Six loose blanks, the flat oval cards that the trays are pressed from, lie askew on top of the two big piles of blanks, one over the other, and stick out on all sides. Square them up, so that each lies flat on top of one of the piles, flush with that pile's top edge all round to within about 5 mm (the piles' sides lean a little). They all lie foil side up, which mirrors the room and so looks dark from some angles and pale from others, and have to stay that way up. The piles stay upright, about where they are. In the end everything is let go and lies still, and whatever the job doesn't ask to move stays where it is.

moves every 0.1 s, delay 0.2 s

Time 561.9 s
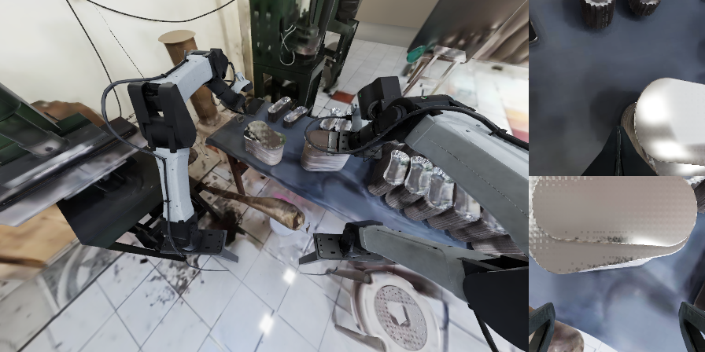C556 R561593341507587548599497490098 L472598404546584527568485429000

R488528501489499503500 L497515497503496508500
R485537502486499504500 L495519495504494510500
R489542501484498504500 L494517498507492512500
R496540499485498504500 L493511506512490513500
R498533499490498503500 L492508511512491510500
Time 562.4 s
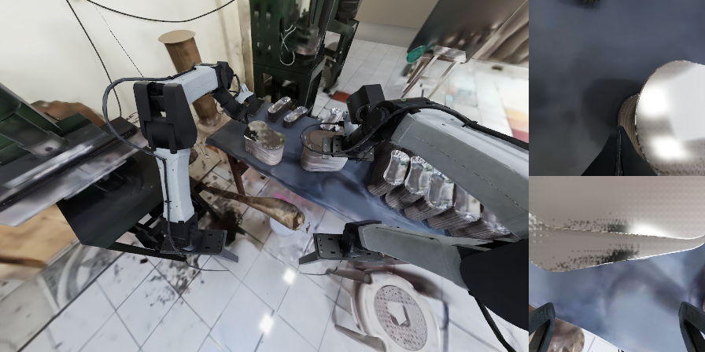C556 R558600341506592539600497491098 L472609400541588523570486430000

R499528499494498503500 L492507512510493507500
R499510511500498502500 L498496507509494503500
R499497523503498502500 L503487500509495502500
R500493529503499502500 L505482497507496501500
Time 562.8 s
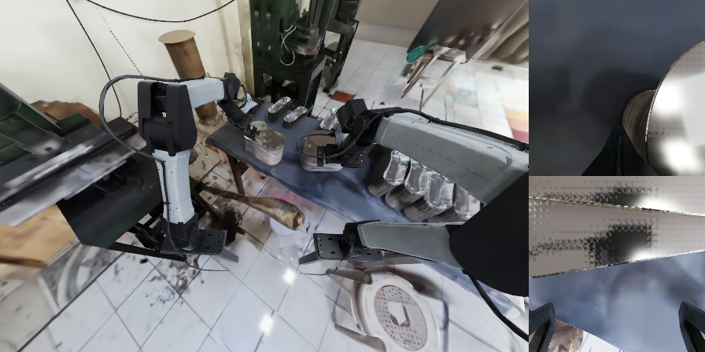C556 R558611340505596529600497493098 L473617399533590528573494432000

R500491531503499502500 L506477498508496501500
R501493528502499502500 L508479495506498500500
R501496526 L508482493504498500500
R501497522 L511483491503499499500
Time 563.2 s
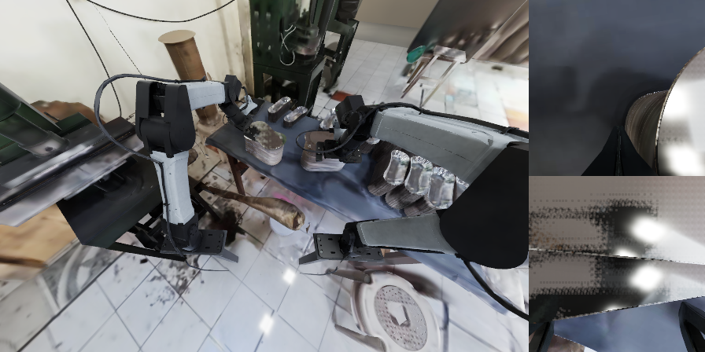C556 R558611347505595531600497493098 L473617399530590532575499434000

R501496520 L513483489
R501496518 L504488497501502497500
R501495520 L496492505498504496500
R502490505503500500500 L505492515498504495500
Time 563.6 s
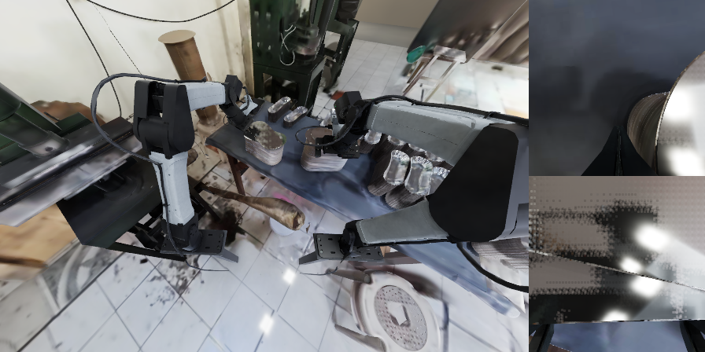C556 R558611351504595529600498494098 L472617400528590534577501436000

R502485491505502499500 L514493523499503495500
R503482482505502498500 L515500523499501497500
R504470484507503498500 L518504521499500499500
R502463492508502499500 L521503522500498500500
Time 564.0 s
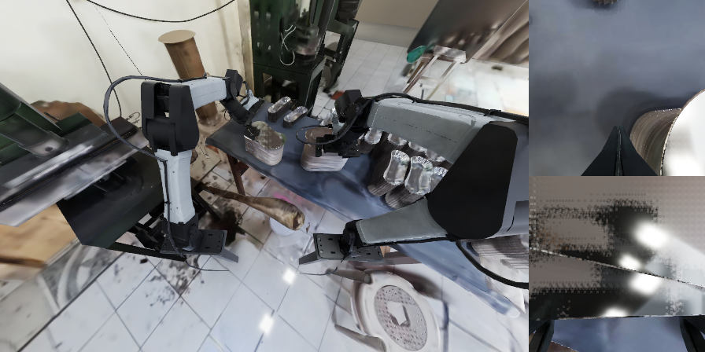C556 R558609351504595530600498494098 L476614406533588534574498433000

R502459498508501499500 L525501524
R502464501507501499500 L519500517500497500500
R501472515502500500500 L520500516502496500500
R500483526496499501500 L523500514504495499500
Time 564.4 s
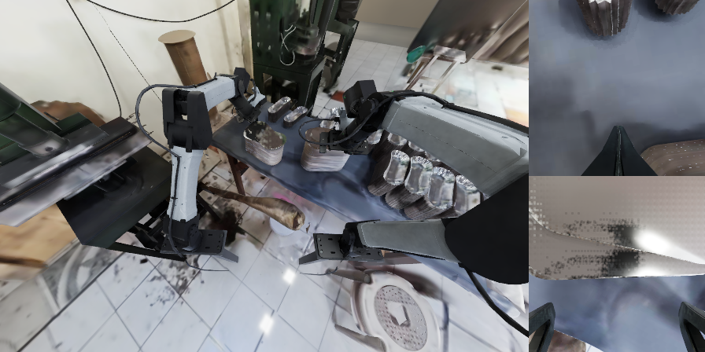C556 R558599349505592540600498493098 L484615414536586535573498432000

R499489536492499502500 L528499519506495499500
R500496539492499502500 L534499512505495500525
R501499538492499502500 L538499503504495500525
R502499533494498502500 L533498496502495501518
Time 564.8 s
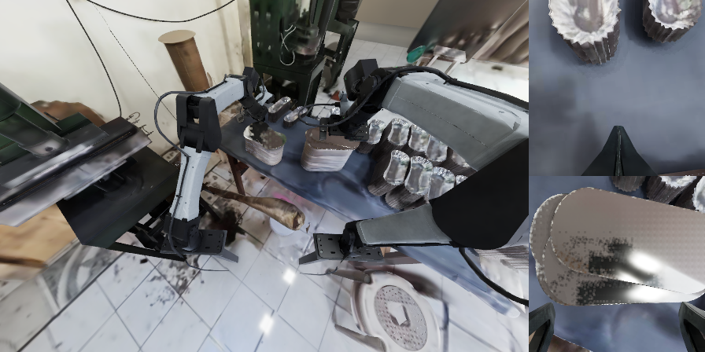C556 R558593358505592540600498493098 L492616417538585537573498432003

R501500534494498502500 L527494487501495502526
R502501533494498502500 L521492482500494504525
R501501534494499502500 L516491478498494505514
R502503535494499502500 L509489476498494505526
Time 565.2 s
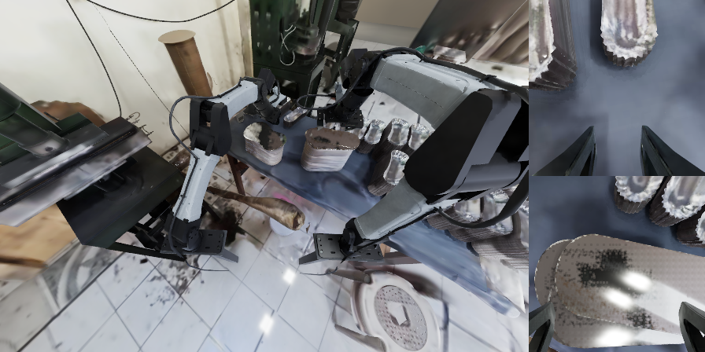C556 R558593371505593536600498493098 L507616413538585537572498431042

R502503536493499502500 L505485475499494505526
R503503532493499502500 L502482477500494504514
R503509531492499502500 L494477483502495503524
R503515529491499502500 L487475489503495503523
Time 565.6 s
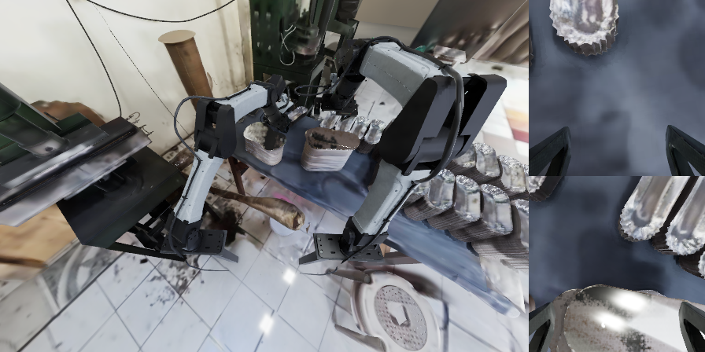C556 R557592386504594534600498493098 L512620405534588532573497431074

R503517528491499502500 L483476493503496503513
R503530511488499502500 L481476497505496502500
R503541494484499502500 L480477496506496501500
R503544487484499502500 L480478496506496500500
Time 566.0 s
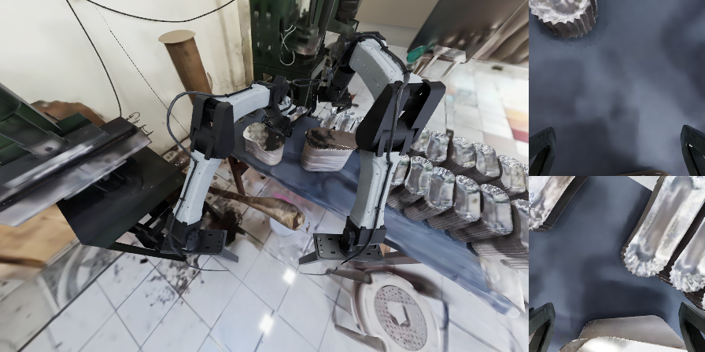C556 R557594399504595532600498493098 L513619399532590530573497431097

R503545493487499502500 L480480497506497500500
R503534495492499502500 L479484496504497501500
R503521497497499502500 L479487495503497502500
R503509491 L487488501501497503500
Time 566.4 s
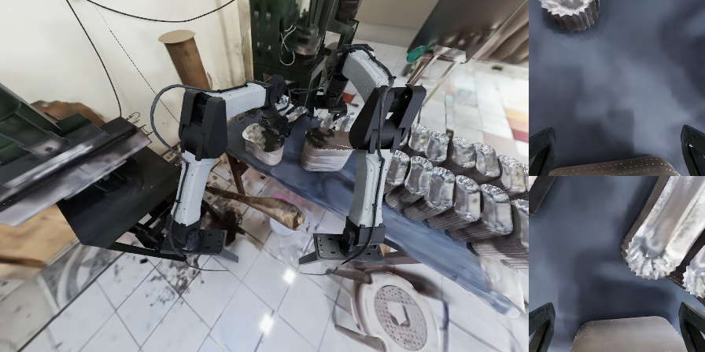C556 R557604398504598521600498493098 L510616396533589533573498432098

R504499484502499502500 L496489507499497503500
R506489482504499503500 L497474508502498501500
R506482486505499503500 L498464508505498498500
R506484490505499502500 L494460501506498496500
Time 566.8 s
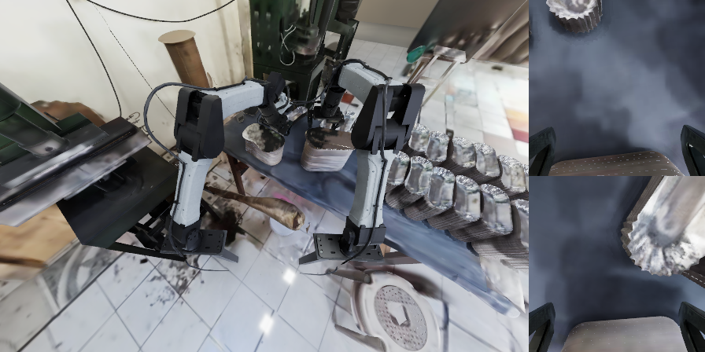C556 R558613393504599515600497494098 L510612397534588534574498432098

R505491492503499502500 L494460501506498496500
R504496488 L485453493506498496500
R505496487 L475451484504498497500
R506494484 L466452475503499498500
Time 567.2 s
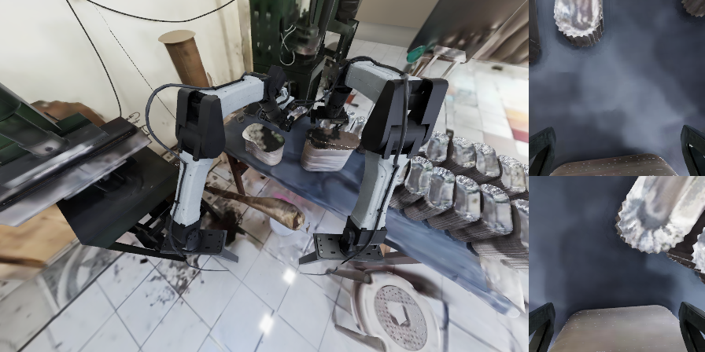C556 R559609389503598519600498493098 L511608397535587535573498432098

R505492488 L469461479
R505492490 L468472477
R504493490 L467482475
R504495490 L469488476
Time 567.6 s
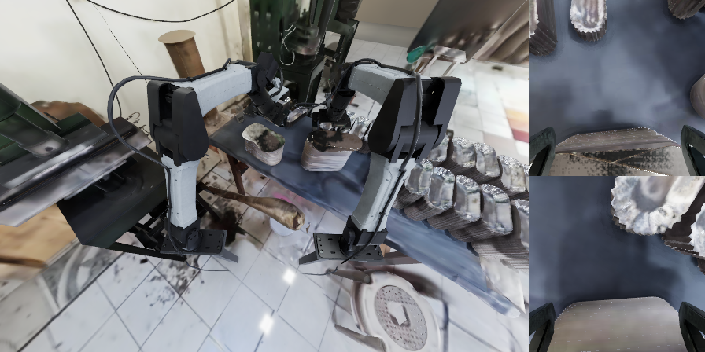C556 R560610385504598519600498493098 L504597391537585537574497432098

R503494489 L468484478504499500500
R502494491 L469480481505499499500
R502495490 L470482480505499500500
R502495491 L478483487505499499500
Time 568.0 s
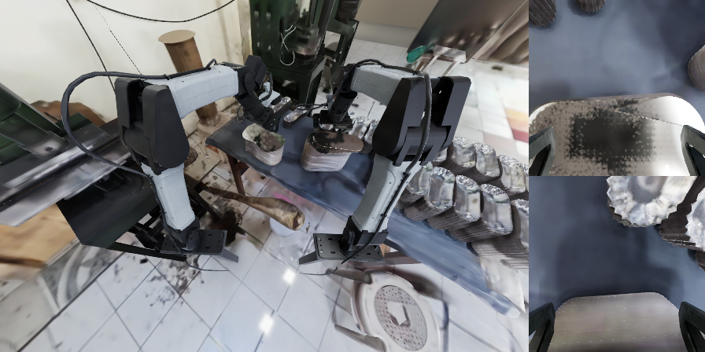C556 R561609383503598520600498494098 L494597381536587533574496432098

R503496496 L481486490505499500500
R503497500 L483490491504499500500
R503498502497500501500 L481492491503499501500
R503498504 L482490492503499501500
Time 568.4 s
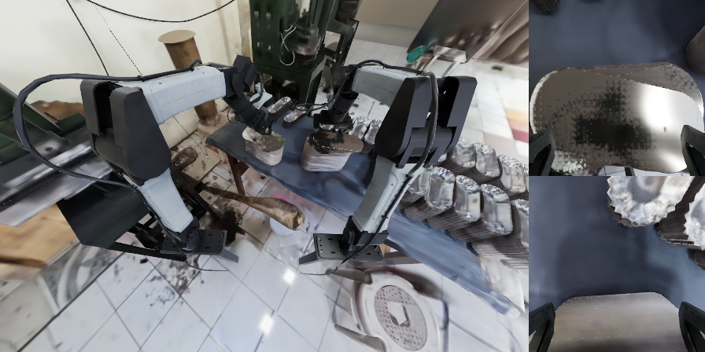C556 R561609382503597522600498494098 L488596376535587534574496432098

R503500506 L485488493504499501500
R503505503496500501500 L486489493503499501500
R504507502495500501500 L486491492503498501500
R504506502496500500500 L485492493502498501500
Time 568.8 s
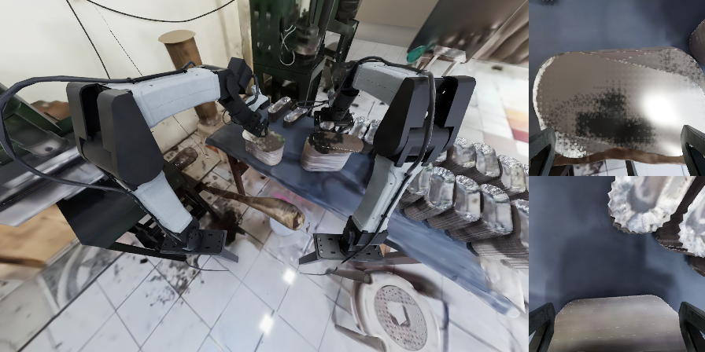C556 R561607384503597523600498494098 L485596373535588534574497432098

R504504503496500500500 L485493492
R504504501496500501500 L487491494502498501500
R504504500497500501500 L489491495
R504505498497500501500 L491491496
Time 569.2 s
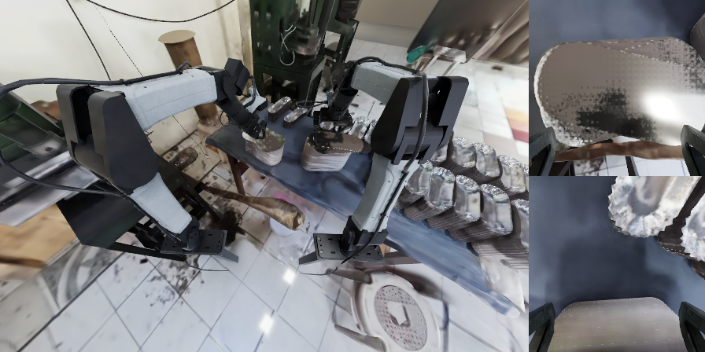C556 R561608386503598522600498494098 L483596372534588534574497433098

R504504498497500501500 L492492497
R504504498497500501500 L492492497503498500500
R504505498496500501500 L492492497503498500500
R504505498496500501500 L492492498503498500500
R504505498497500501500 L493490500503498500500
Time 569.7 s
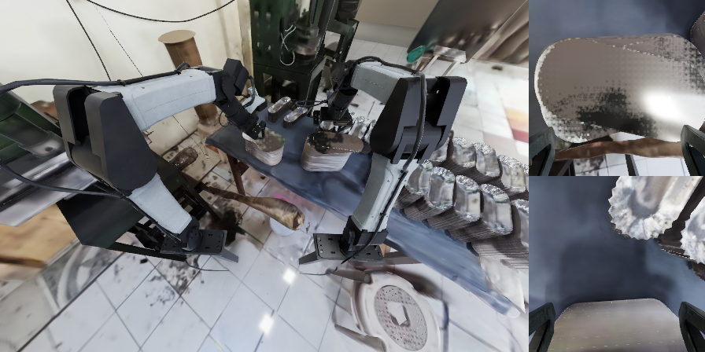C556 R561608386503598522600498494098 L482596371534588533574497433098

R503504499497500501500 L493490500503498500500
R503504499497500501500 L493490500503498500500
R504504499497500501500 L493490500503498500500
R504504499497500501500 L493490500503499500500
R503504499497500501500 L493490500503498500500
R503504499497500501500 L494490500503499500500
R503504499497500501500 L495492499
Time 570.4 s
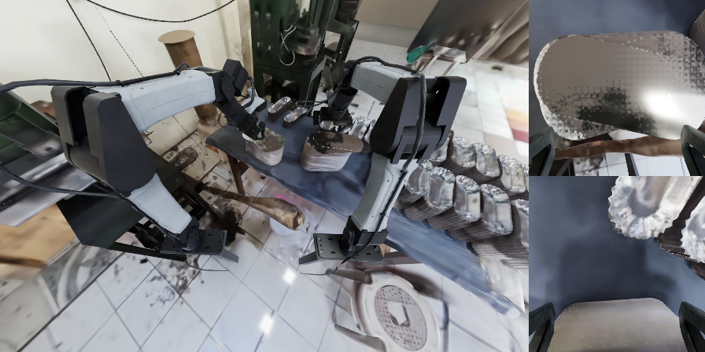C556 R561608386503598521600498494098 L482596371534588533574497433098

R503504499497500501500 L495493500
R504504499497500501500 L495493499
R503504499 L495493499
R502502498 L495493499
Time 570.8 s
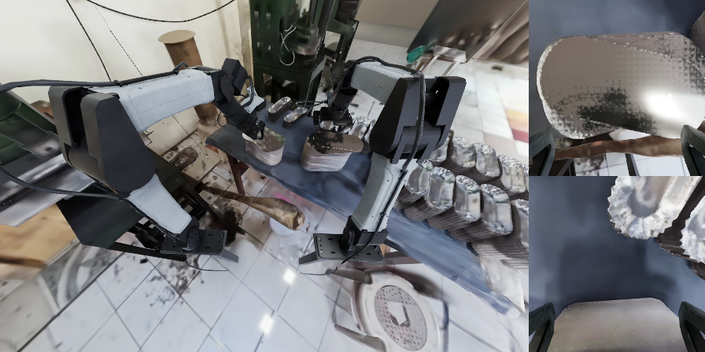C556 R561608386503598521600498494098 L482595371534588534574497433098

L495493499
L495493499
L496494499
L497498500
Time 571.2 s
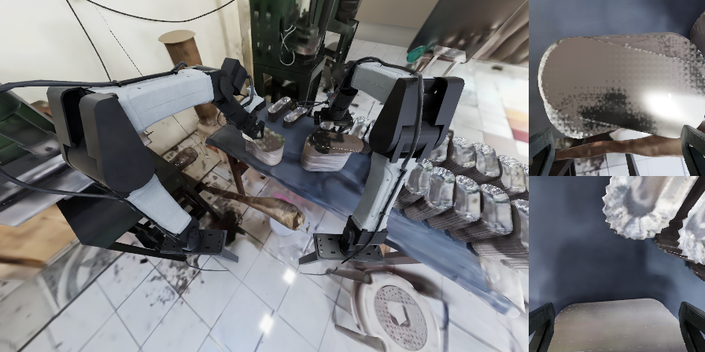C556 R562609386504598520600498493098 L481595371534588534574498433098

L498502500
L498504500
L498504500
L498504500
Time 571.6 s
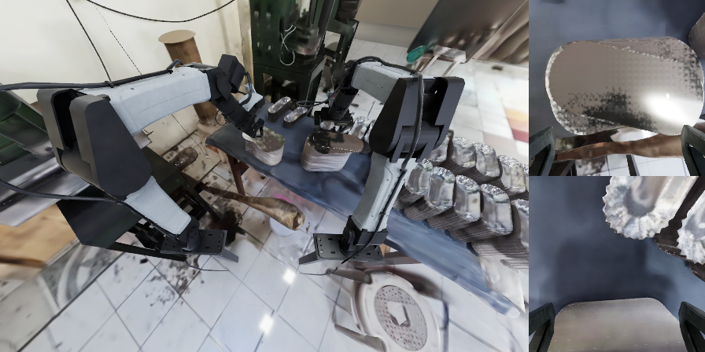C556 R562608386504598520600498494098 L481593371534587536574498433098

L498504500
L498503500
L498503500
L498503501
L498502501
R511502504500500500460 L489504488499499503500
R523503507499500501460 L481505476498499504500
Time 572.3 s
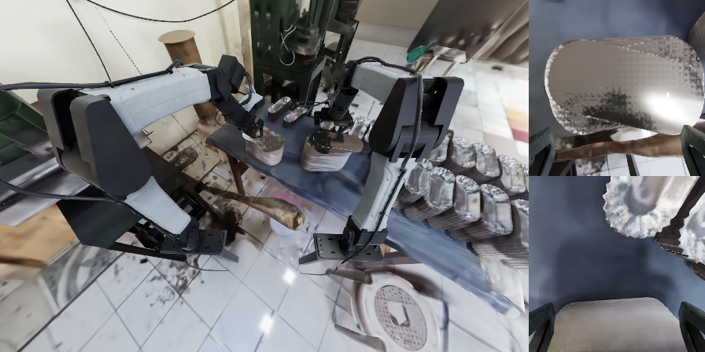C556 R562609386503598519600498494098 L481593370534587536574498433098

R533505509498500501460 L473505466497499505500
R527505506498499501460 L478501474498499504500
R528503501499498501460 L488515488498499505500
R530501497499497501469 L496533499496500506500
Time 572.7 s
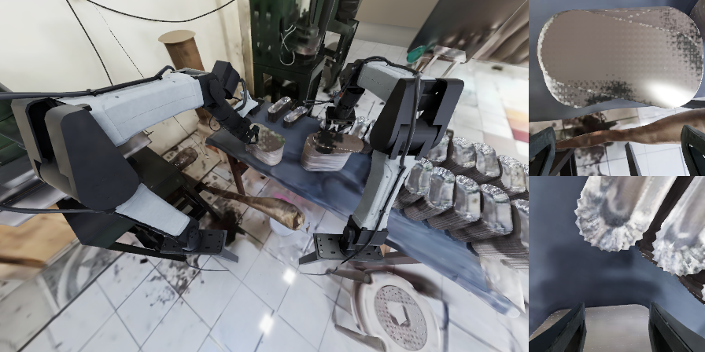C556 R570610389503598519600499492041 L476594363532588534575499433098

R535500497500497501485 L500548504494500507500
R540498493 L503547506495500506500
R540497487502498500500 L504542507497500505500
R536494484503497499500 L504535506498500504500
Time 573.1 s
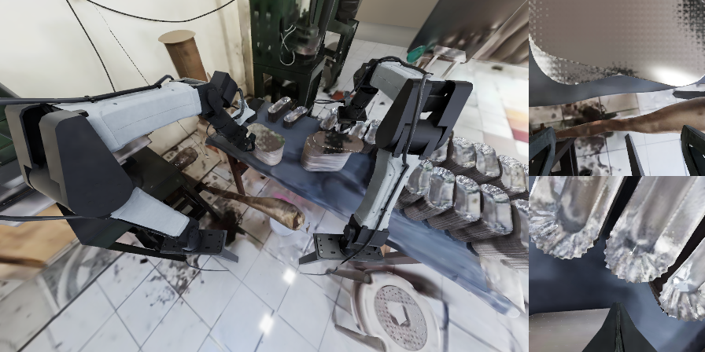C556 R581610389502598519600500492000 L473602360528591530575499434098

R528495474502496499500 L504528507
R522490468504496499500 L503524506
R517486465505497499500 L503522505
R508485463506497499500 L509513510501499501500
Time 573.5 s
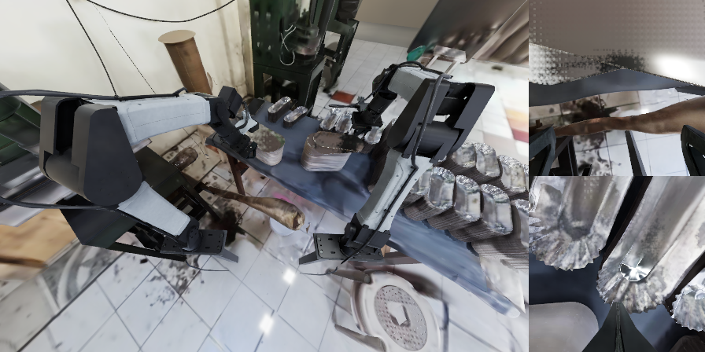C556 R594613382501599516600500491000 L473611360525593527575499434098

R501488462506497499500 L514505515
R495492464505497499500 L517500518502499500500
R488492478504498498500 L521497520
R483493492503500496500 L522498518
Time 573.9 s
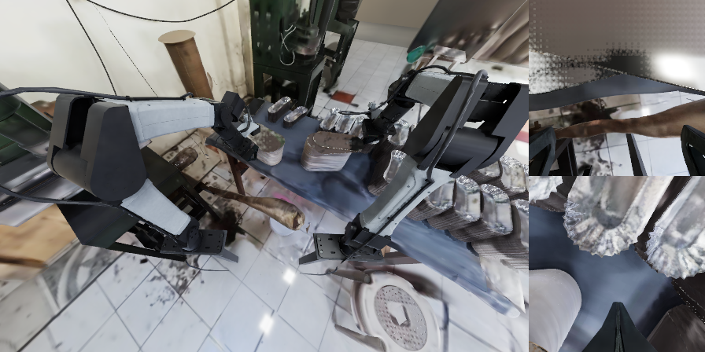C556 R598611368501599517600500492000 L475614361525593527575499433098

R480494498503500496500 L524502517500498501500
R477496497502501496500 L524505516499497502500
R477495495502502497500 L520505515499497502500
R478494495502503497500 L515505512499497502500
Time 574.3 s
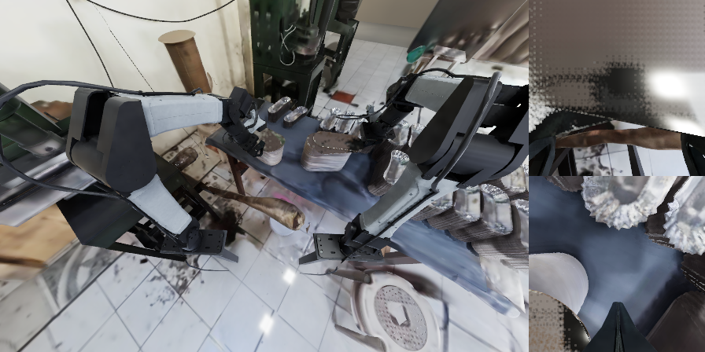C556 R593610365502598518600499495000 L481613366526592529574500433098

R481494496502503497500 L511505511498497502500
R484495497502503498500 L510505512498498502500
R488495497502503498500 L502497500499499499500
R486496497502502499500 L494490489501501497500
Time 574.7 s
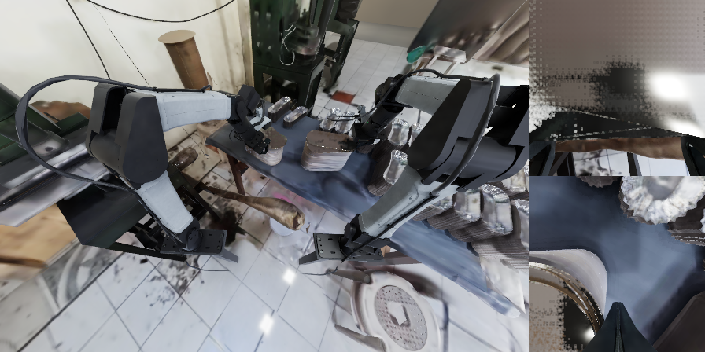C556 R587610364503598518600498495000 L485613368525593528575500434098

R485496498 L492487484502502495500
R493497498502500502500 L495472488505502494500
R501499499502499505500 L501460500508501492500
R508500499501498506500 L504456505509500492500
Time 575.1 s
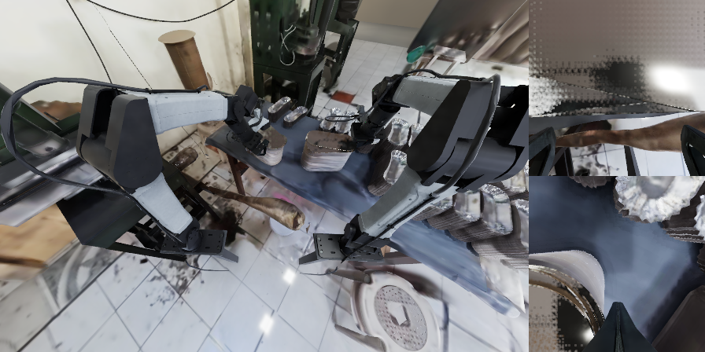C556 R587610364507598518600494492000 L483611365526592528575499434098

R507500500501498506500 L505465505506500494500
R507499487502498503500 L514474516504499497500
R503497474504497501500 L523483526
R502496464505497500500 L528490533500498501500
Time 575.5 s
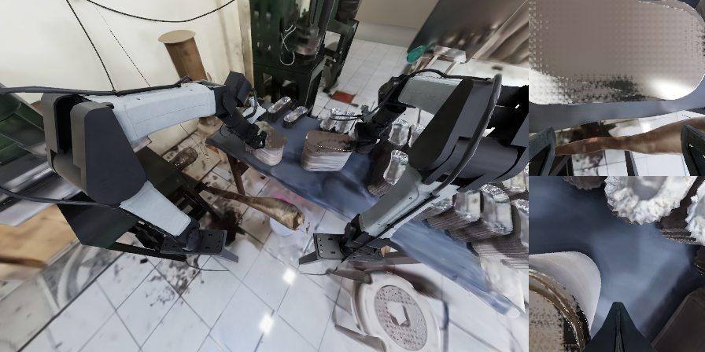C556 R590610364503598519600498492000 L483599365532588535575499434098

R499491460507498499500 L531502534498498502500
R495491461509498499500 L530509531497498502500
R491495463507498499500 L527509529498498502500
R483498467506499498525 L528507531
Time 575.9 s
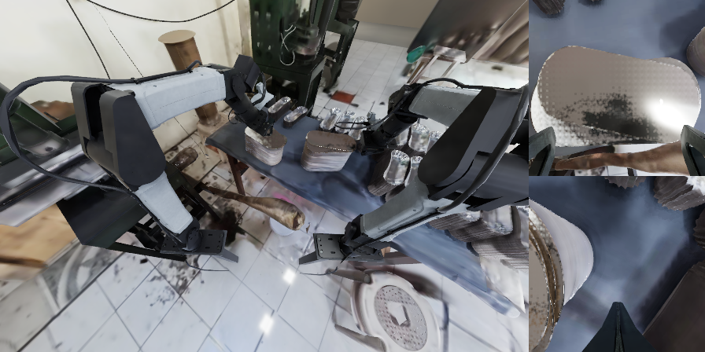C556 R591610352502598520600499492000 L491594376533586538575500433098

R477499472505500497525 L530506533500498500500
R475501475504501497518 L530507531
R469500482504501497526 L530510530
R465500488505503497525 L530511530
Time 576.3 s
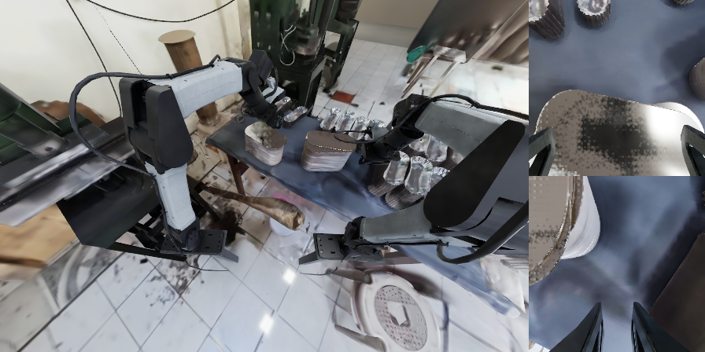C556 R586609341503597525600499494025 L499594386534586538575500433098

R465501492505503498514 L529511529499498501500
R467501498505505499526 L528517528499498501500
R471501503505506499525 L528523526498498501500
R473502506505506498514 L528525527499498500500
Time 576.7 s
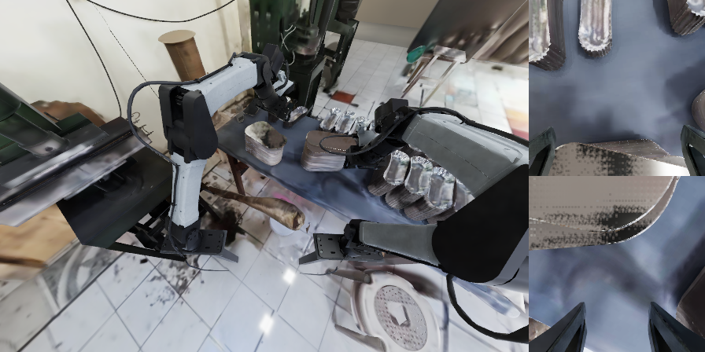C556 R573609337503596528600498498056 L508594397535584540575501433098

R481502515504507498524 L518539515495498503500
R489501524503507498524 L507552501491498507500
R497501522502507498513 L501545495491498507500
R496496526504505498500 L502544498494498506500
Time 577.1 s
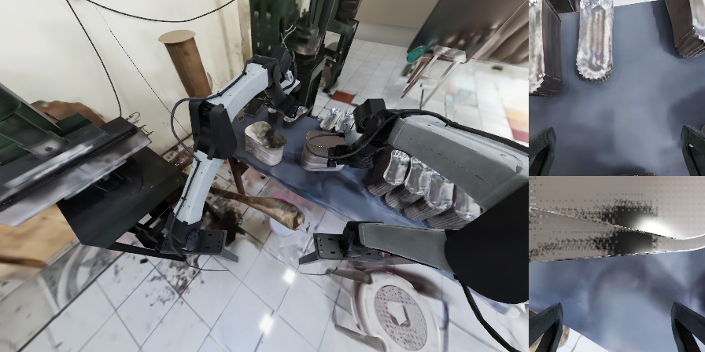C556 R564610339503596529600498497092 L515598405536584541575500434098

R492494526505504498500 L504548501495499505500
R489494529505503498500 L505550502496499505500
R488495530505503499500 L506544503497499504500
R492496526505503499500 L498523498500499502500
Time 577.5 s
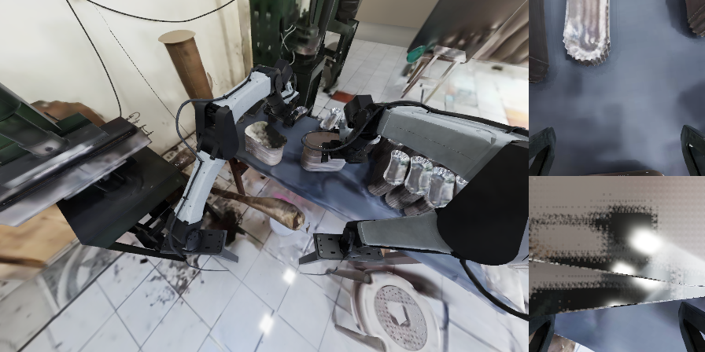C556 R561611346504596528600498495098 L514608403532588535575500434098

R496495522505503499500 L490504493501500500500
R499495519504502498500 L484496486
R501495520505502498500 L487476488506501495500
R500490506506502498500 L491472494507501494500
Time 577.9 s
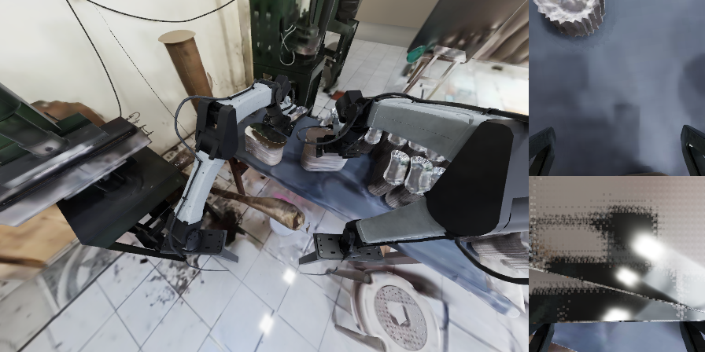C556 R559611351504596527600498494098 L512619399528592529575499434098

R500485492508502498500 L494481496505501495500
R500482482509503498500 L499493500503501496500
R500469485511503498500 L500501498
R500463492511502498500 L500499498
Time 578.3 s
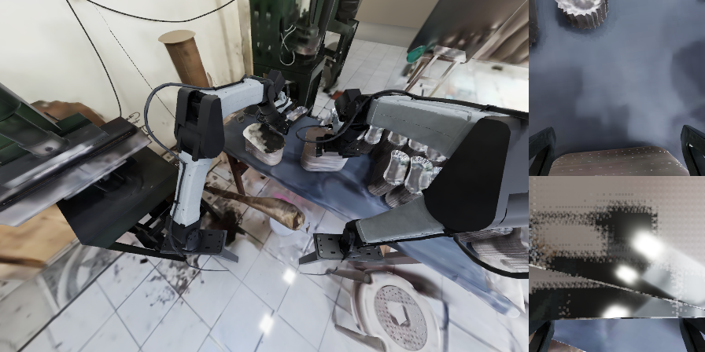C556 R558610351504596527600498495098 L508612396531589533575499434098

R501463498510502498500 L498498496
R501464502510502498500 L497498496
R503470506507502499500 L501500500
R504477509504502499500 L503501503499499500500
